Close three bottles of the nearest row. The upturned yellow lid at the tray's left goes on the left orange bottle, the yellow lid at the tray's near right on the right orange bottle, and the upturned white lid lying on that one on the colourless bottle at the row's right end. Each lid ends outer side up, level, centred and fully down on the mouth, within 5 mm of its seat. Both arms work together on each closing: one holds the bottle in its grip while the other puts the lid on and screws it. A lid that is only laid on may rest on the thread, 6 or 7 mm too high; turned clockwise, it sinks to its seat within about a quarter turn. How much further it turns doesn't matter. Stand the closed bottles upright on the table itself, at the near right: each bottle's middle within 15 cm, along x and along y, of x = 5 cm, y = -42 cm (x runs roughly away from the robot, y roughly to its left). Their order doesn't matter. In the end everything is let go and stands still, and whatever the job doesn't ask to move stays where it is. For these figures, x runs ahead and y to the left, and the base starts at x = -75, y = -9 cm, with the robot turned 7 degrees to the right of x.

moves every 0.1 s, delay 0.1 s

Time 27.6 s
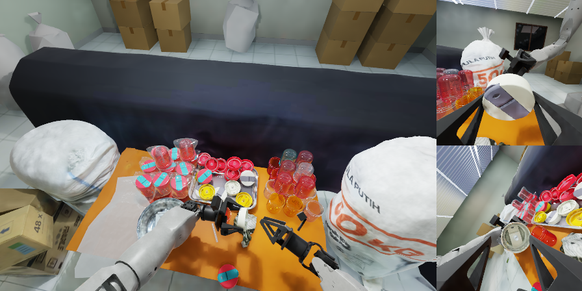C549 R540676316423498564534584543076e611641183 L523683319596483477475493403081e429642245 E500549

R534521503506504489508e505497497 L497502501504503512490
R533521503505505490500e503498496 L496501500504503512490
R533521503505505490500 L497503498503503512490
R531521501506505490500 L498504497503503511490
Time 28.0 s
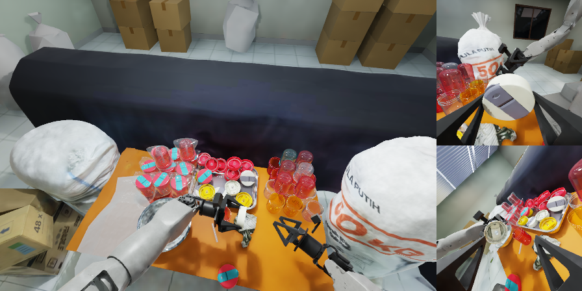C549 R554683318428503569549574547089e614639182 L522683320596500474474494404081e423640247 E500549

R533521501506504489500 L497504498504503511490
R535521502505505489500 L497503498504502512490
R536519504505505489500 L497503498503502512490
R535519504506505489500 L497503498503503512490
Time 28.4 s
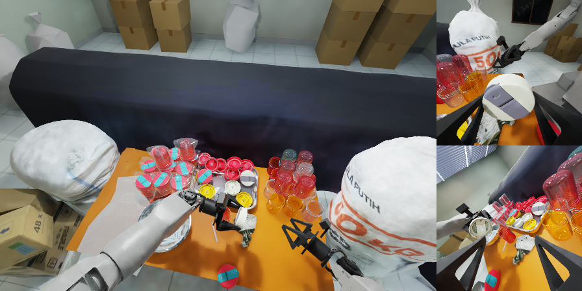C549 R566690319433507574561562549089e616638182 L521685320594517471472494404081e418637249 E500549

R534521503506504489500 L498504498504503512490
R534520503506504490500 L498502498504503511490
R535519504506504490500e498503503 L498502498503503511490
R535518505506505489500e497504504 L497504497503503512490
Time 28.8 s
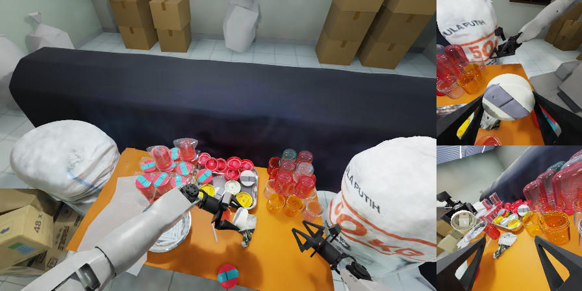C549 R579698319439510579572548550089e618637183 L520686320589534469469494405081e414634251 E500549

R534517507506506490500 L498503497504503511490
R530518505506505490500 L498503498504503511490
R531520504506505490500 L497503498503502512490
R533519505506505490500 L498503498503502511490
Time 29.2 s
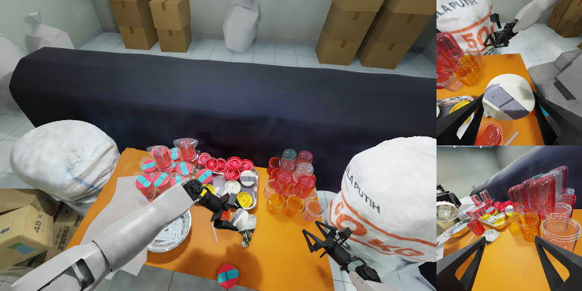C549 R592705320446511583581532548089e617638185 L519687319580550468467493406081e411631254 E500549

R534518507506505490500 L498503498504503511490
R534517508506505490500 L498504497504503512490
R531516507505505491500 L499503497503503511490
R520511505503504494500 L499501498502502506490
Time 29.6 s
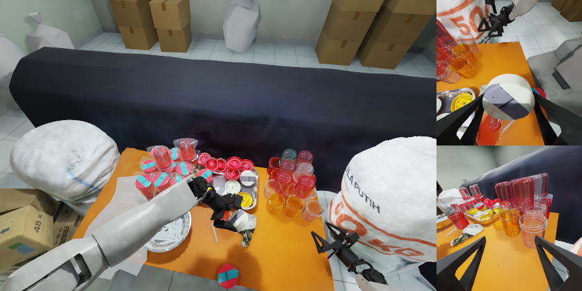C549 R605712322453511587588517545089e617639189 L519688319570565469465493407081e410628257 E500549

R515509504503503495500 L498502498502502505490
R515509503503502495500 L498504497501501506490
R515509504503502495500 L499505496501501506490
R514507504503503496500 L500503497501502504490
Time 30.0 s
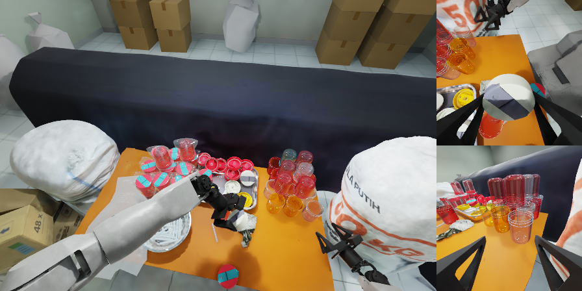C549 R612716323456511589590508543089e616640192 L518688319563571470465492407081e409627259 E500549

R511505504502502497500e493506506 L500502497501502503490
R508505503501502498500 L499503496
R505505502502501498500 L500503496500501502490
R505505502502501498500 L500504496500501503490
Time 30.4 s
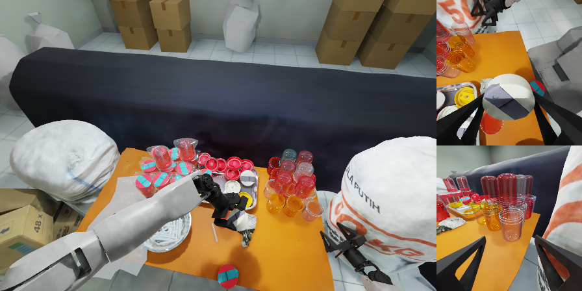C549 R617717324460510591592503540089e615641194 L518688319560574471464493407081e409626261 E500549

R506505502501501498500 L499504496500501503490
R505504502501501498500 L500503496500501502490
R503502502 L500503496
R501501502e495504501 L501503495
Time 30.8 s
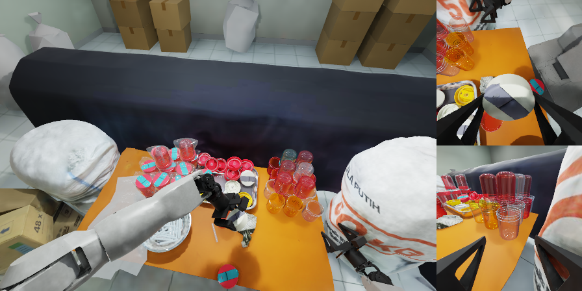C549 R619719324461510591592500539089e614642196 L517688320558576471464492407081e409625261 E500549

Re494504501 L501503496
R499501501 L500503496
R498501501 L500502497
R499501501
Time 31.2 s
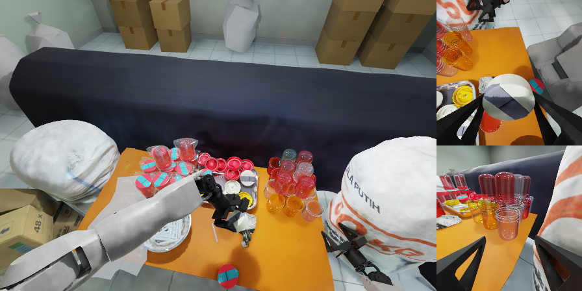C549 R620718324462509592592500539089e613643196 L518689319557577471463492407081e409625261 E500549

hold
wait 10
R495513508
R489524516
R488519519
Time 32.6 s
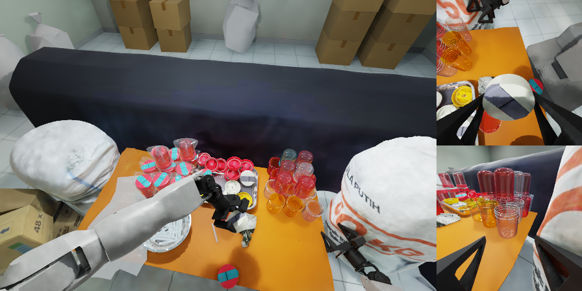C549 R620722325462511592592500538089e612643199 L517689318557577470463492407081e409625261 E500549

R485515524
R488516525
R494514520e482507532
R493505522e484506527
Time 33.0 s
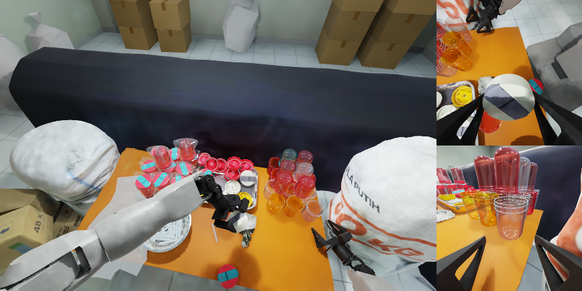C549 R614730332460510591592499540089e606647211 L517689318557577470463492407081e409625261 E500549

R493502522
R493500524
R497498518
R499497515
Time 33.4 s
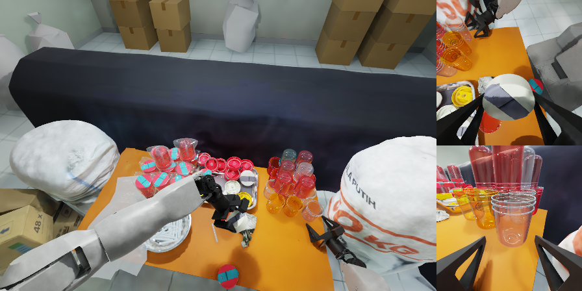C549 R611732338461510591592500540089e601648219 L517689318557577470463492407081e409625261 E500549

R499498512
R499498513
R499498512
R499498511
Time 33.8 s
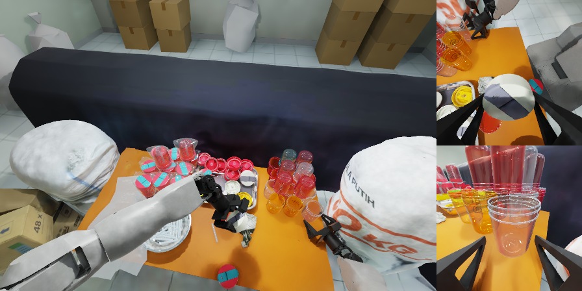C549 R609731342460510591592500540089e600648223 L517689318557577470463492407081e409625261 E500549

R499499509e492502510
R500499509e492502511
R498499507
R498500504
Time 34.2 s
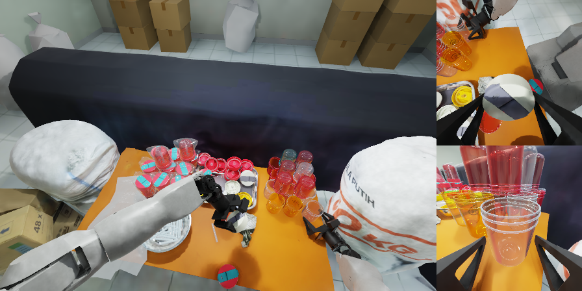C549 R609731345461510592592499539089e598648226 L517689318557577470463492407081e409625261 E500549

hold
R501502499
hold
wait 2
R500501500501500500460
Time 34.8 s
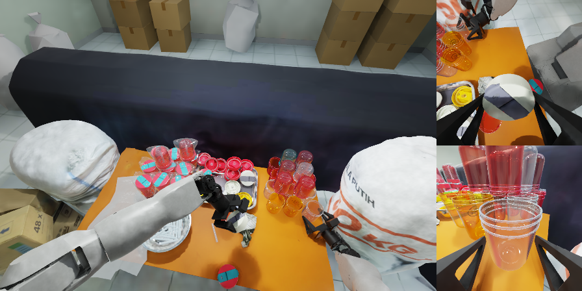C549 R609731346461510592592499539089e598648227 L517689318557577470463492407081e409625261 E500549

R501501500501500500460
R500501501500500500460
R500500501500500500460
R500500500500500500460
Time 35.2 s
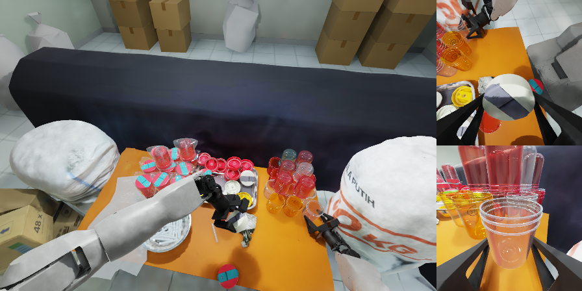C549 R609731345461509592592499539071e598648227 L517689318557577470463492407081e409625261 E500549

R500501500500500500460
R503501492
R507501483
R511498474
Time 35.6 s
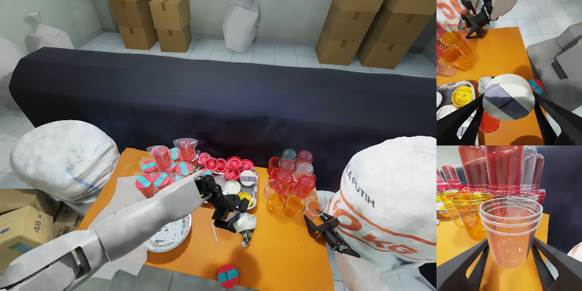C549 R609730345461509592592499539071e598648225 L517689318557577470463492407081e409625261 E500549

R514497467
R504494465
R490491468
R487494478e492503466
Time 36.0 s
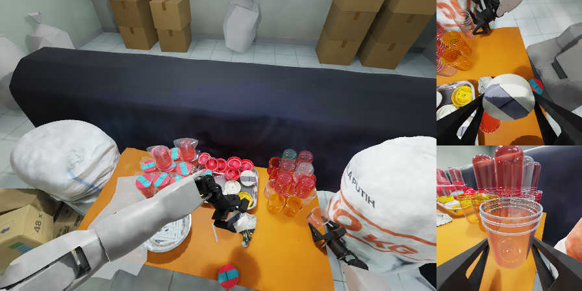C549 R611727335462509592592499538071e600649212 L517689318557577470463492407081e409625261 E500549

R477500484e485504477
R468503490500502501490
R459499492
R471501493
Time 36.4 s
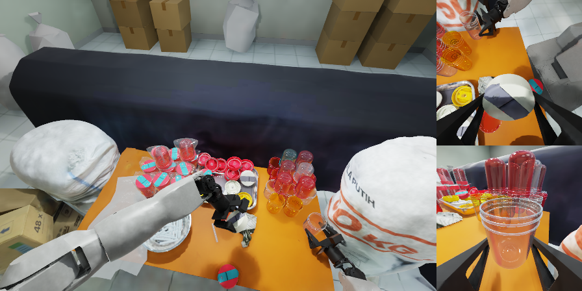C549 R602727329463509592593499538071e596649202 L517689318557577470463492407081e409625261 E500549

R475501492 L505503502502501504490
R472502491 L510506504505501508490
R467501489 L515505506507501509490
R475502492 L515499504504501504490
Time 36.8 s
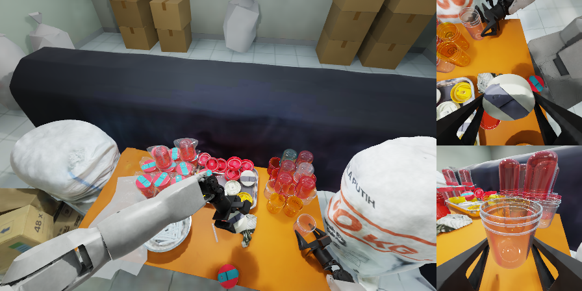C549 R591726327463509592593499537071e590650197 L518691319550582473463492407081e410625263 E500549

R470503491 L514499504504501505490
R470502491500502500490e479502487 L512503505505500508490
R466500490e475502485 L514504506507501509490
R474501492 L515500504504501504490
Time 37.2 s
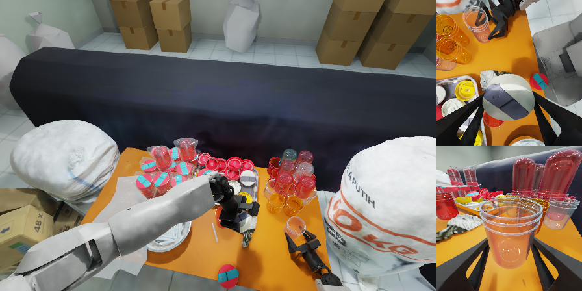C549 R580727324463508593593498537071e585651193 L522693320542588478464494407081e415625267 E500549

R473502491 L515501504504501504490
R471501492 L514505504505500507490
R467500491 L516507505507501509490
R476501493 L516502503504501505490
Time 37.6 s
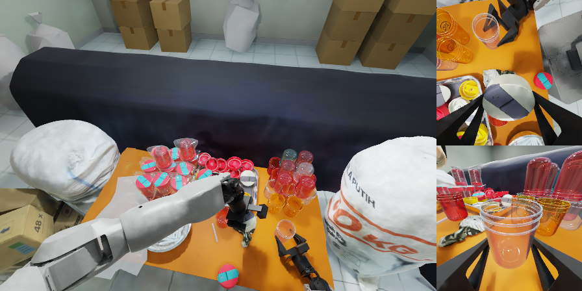C549 R569727321464508593593498537071e578651189 L526694321533593483464496407081e419625270 E500549

R473503491 L517504502503501503490
R476503493 L515509502503500504490
R477503494500502500490 L514511502504500505490
R479503494 L516508499503501503490
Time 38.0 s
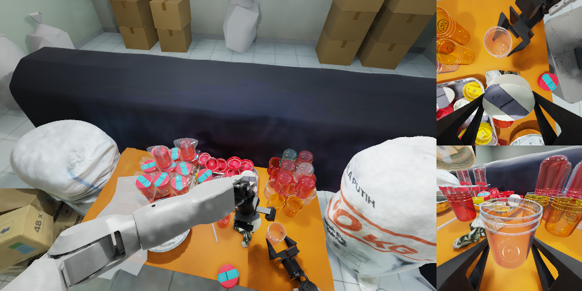C549 R558728318464509593593499536071e573651186 L531697322527596488463498407081e425625273 E500549

R485501495 L511504500
R492503497 L509505501
R497505499 L507508500
R498506499 L507509499
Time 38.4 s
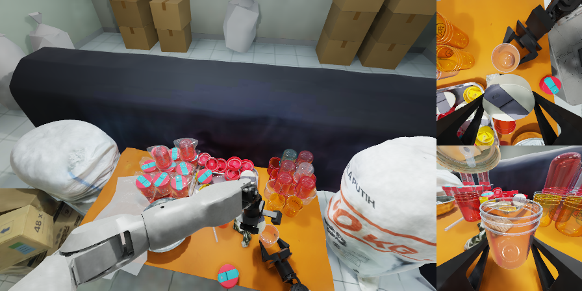C549 R552729316464509593593500536071e569650185 L535699321525596489462499407081e429626274 E500549

R498506499 L509507497
R498504501e505502503 L509507496
R497503502e506502504 L507507497
R496504500 L506507498
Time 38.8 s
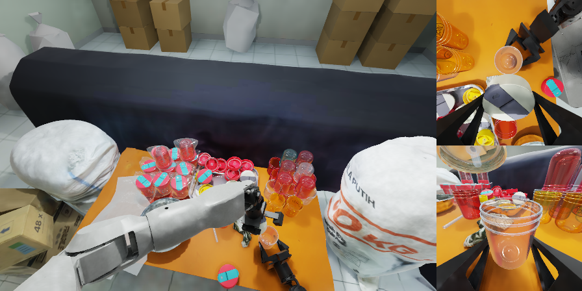C549 R550731315464509593593500536071e569650186 L538701321525596489463499407081e431627274 E500549

R502504501 L506506498
R505503501 L505505499
R505503501 L503503499
R504502500 L502501500
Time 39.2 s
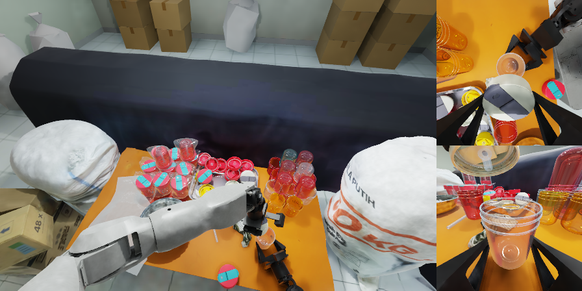C549 R548731315464508593593500537071e569651187 L539703320525596489463499407081e433628274 E500549

R504502500
R504502500
R504502500
R504502500
R503502500
R502502500
hold
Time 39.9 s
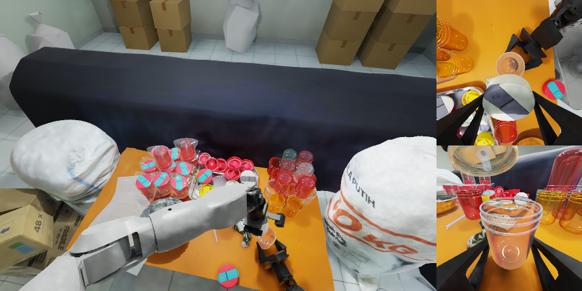C549 R549731315464508593593499536071e569651187 L539703320525596490463500407081e433628273 E500549

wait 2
L510511494499499497490
L518520489497499493490
L519522483496500493490
L514519486497500496490
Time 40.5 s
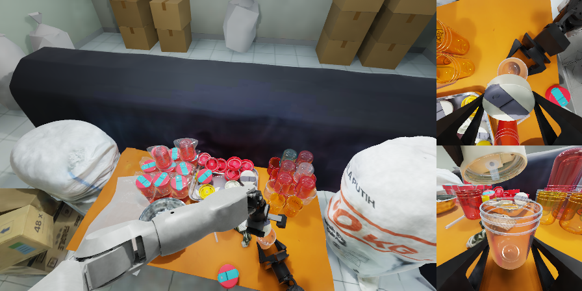C549 R549731316464508593593499536071e569651187 L543707319530595489463501407081e436631271 E500549

L509517493498500498490
L507511498
L505504500
L508501498
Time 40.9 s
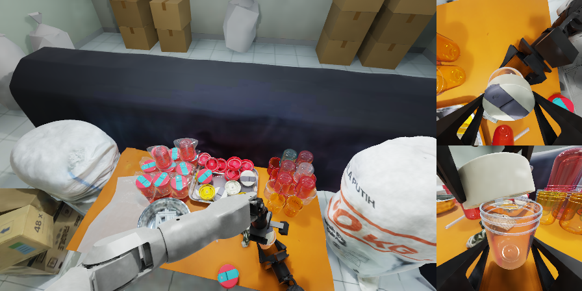C549 R549731316464508593593499536071e569651187 L546713315532594486463499407081e439634268 E500549

L511500496501500501490
L511500496
L509501496503501508490
R498501499 L507503496505501514490
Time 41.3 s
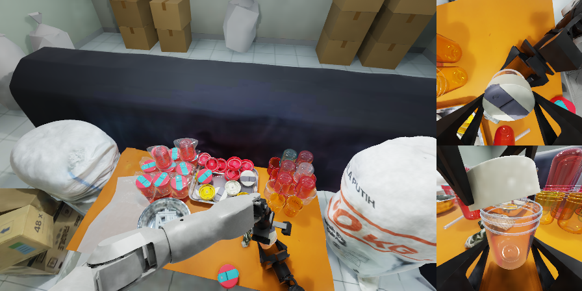C549 R550731316465508593594500535071e570651187 L548714316529595489464500407081e442634269 E500549

R497501499 L509502497506501517490
R497501500 L509502498506501517490
R497500500 L504505499505500514490
L500507500503500510490e517501503
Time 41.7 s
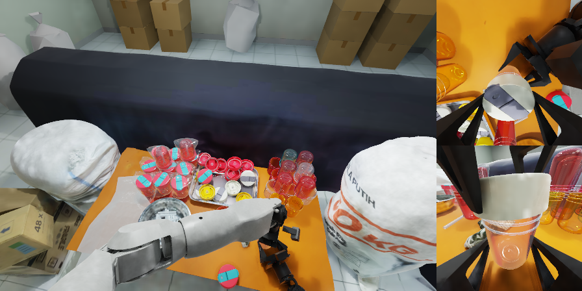C549 R550731316465508593594500535071e570651187 L551715315507600498463501407081e450631275 E500549

L498505500501500505490e508504497
L499504497
L499502498
L498502498
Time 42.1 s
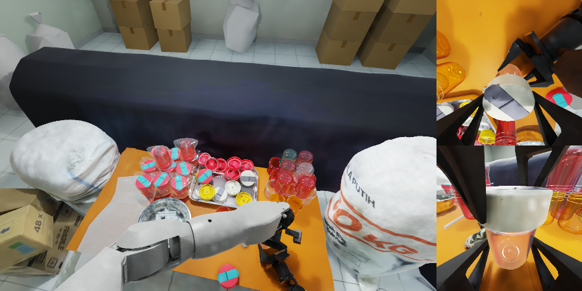C549 R550731316464508593593499536071e570651187 L551716315500600501463501407081e454631276 E500549

L498502499
L498502498
L499502498
L499502498
L499502498
L499501499
L500501499499516500490
L500502499500533500490
L499502499500541500490
L499501501500540500490
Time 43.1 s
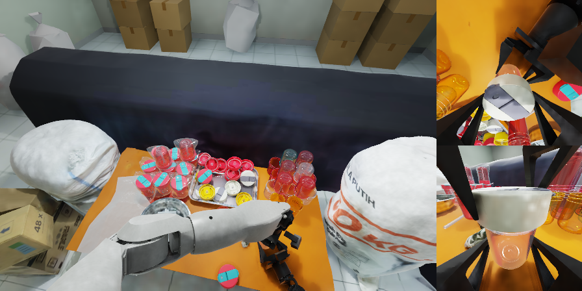C549 R550731316465508593593499536071e570651187 L551716315500600500438500422081e454628279 E500549

L499501502500539500490e500495507
L499501501501540500490e500499502
L499504499501539500490
L501502500500539499490
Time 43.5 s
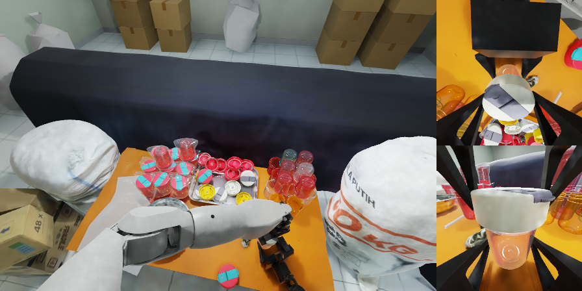C549 R550731316464508593593499536071e570651187 L550717315500600500405500468081e454625283 E500549

L500502500500540500490e501498503
L501500502501539500490e501502499
R502501500 L502503500500538499490
L502503499499540499490
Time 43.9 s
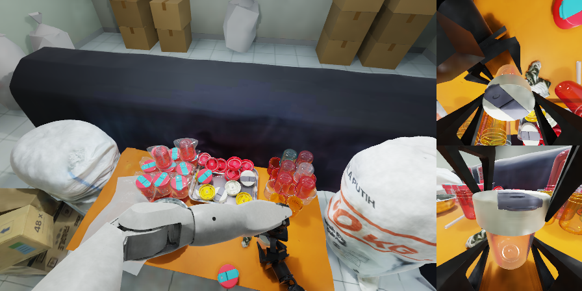C549 R549731316464508593593499536071e570651187 L549718314499600500403499523081e453623285 E500549

L503500500500524499490e502499503
L503500502501507500490e501507494
L502505498
R498501500 L500506497
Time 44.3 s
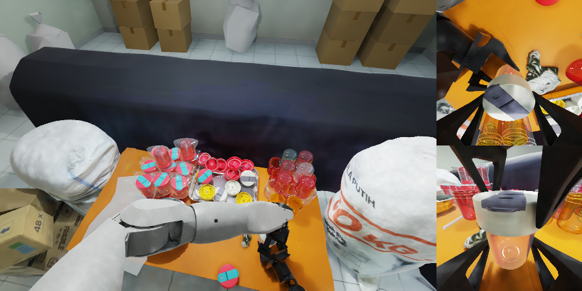C549 R550731316465508593594499535071e570651187 L550718315499600501413499549081e454622286 E500549

L500500500
L500500500
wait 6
R500501500500500500520 L500501500500500500514
R500501500500500500520 L500501500500500500510
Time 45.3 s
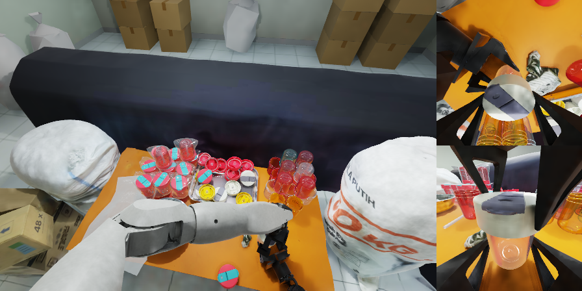C549 R550731316465508593593499536071e570651187 L550718315499600500413499549081e454622286 E500549

R501501500500500500518 L500501500500500500510
hold
hold
hold
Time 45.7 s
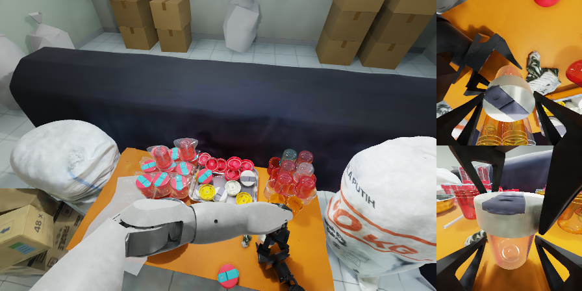C549 R550731316465508593593499536089e570651186 L550718314499600500413499549089e454622286 E500549

hold
R504500489499500500500 L500486500
R508500478497500499500 L500471500
R511501468496500499500 L501462502e487499500
R510504474497500499500 L501473507e492503497
R510489478497498498500 L483480500497493499500
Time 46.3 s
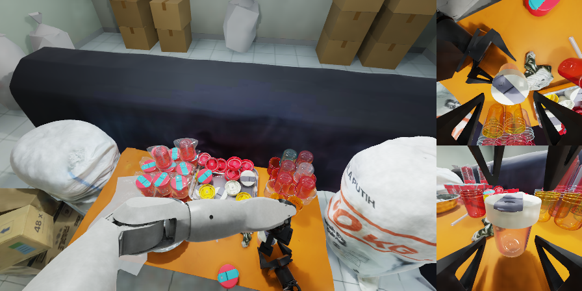C549 R552730309465511593593500536089e571649180 L551707315500600500413500549089e450621287 E500549

R508472478496496498500 L464483490493489500500
R507459487497494498500 L456485494492487499500
R506464490496494498500 L458489503494487499500
R503466495497494498500 L463491502495488499500
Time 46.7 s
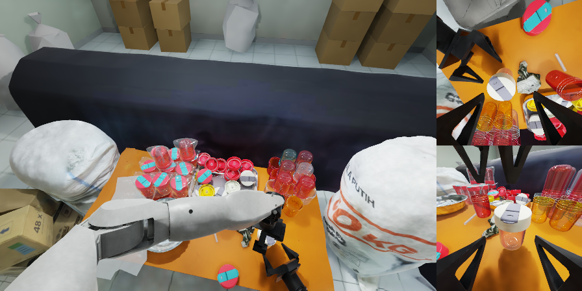C549 R554720303460517590591500541089e577644168 L540700312502600491407505537089e439620285 E500549

R502477498499497499500 L478495498497493500500
R500476503498497499500 L478496497496493500500
R497472507495496498500 L475493496494491499500
R495462509495495497500 L467491497494489498500
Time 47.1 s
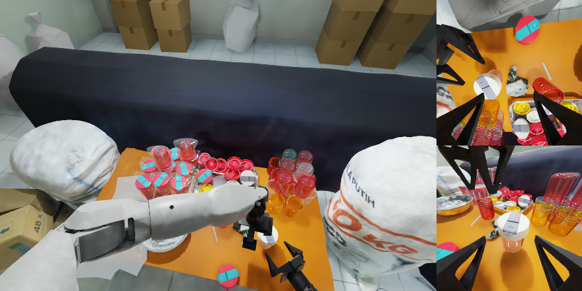C549 R554710303456522587589500545089e581641163 L530696312504599486404508525089e428618283 E500549

R492470517493497496460 L460493501495488500500
R487480524491499495460 L460493499494487500500
R485484530491500495460 L464493496493488499500
R482487535492500496474 L465492497494489499500
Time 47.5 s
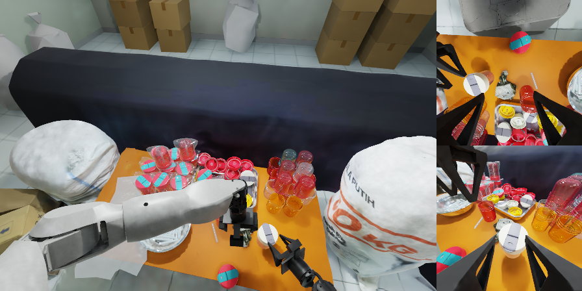C549 R551701308455536581587501548046e584641164 L517692311509597478401511508089e416615278 E500549

R483490538493502496490 L464493498494489500500
R482494538492503495500 L464492498494488500500
R486495525495502498500 L477496499497493500500
R486495525496501498500 L477496498497493500500
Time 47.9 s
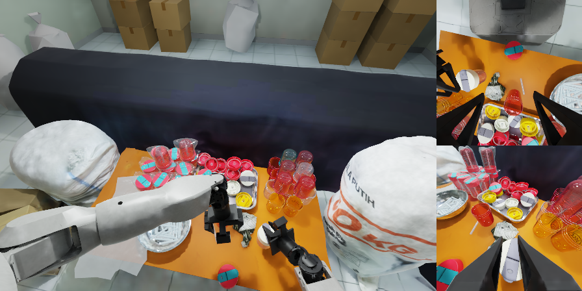C549 R544699321459549577588501547028e580646175 L504689311515595472401513492089e405612273 E500549

R487499529493502496500 L475493497495491499500
R484501534490503495500 L468491496493489499500
R485493527496502498500 L474496501497492500500
R486492528496502498500 L474496500497492500500
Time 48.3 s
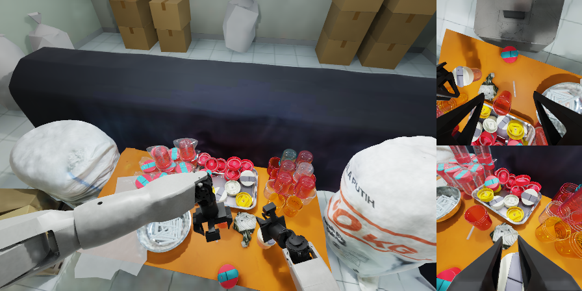C549 R539699331464559572590502544028e576650185 L495686309519593468403513480089e397609269 E500549

R485500528492502496500 L474494496495491499500
R483502533490502495500 L469491496493489499500e477493480
R485492528497501498500 L475496500497492501500e484496485
R486494528496503497500 L480499498496492500500
